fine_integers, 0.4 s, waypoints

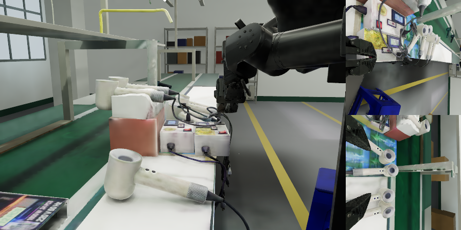R 377 -439 286, 74 33 -58, 39 -92 -2, 95. L 179 41 160, 33 -75 -57, -92 -40 0, 0. Camera -109 919 339, 47 -86 -21, -88 -48 -1
37730,-43863,28553,-25775,-5151,-13192,9460,17853,4067,15957,20178,-13208,10508,0

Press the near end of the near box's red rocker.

37730,-43863,28553,-25775,-5151,-13192,9460,18202,2806,14069,20247,-13172,10511,0
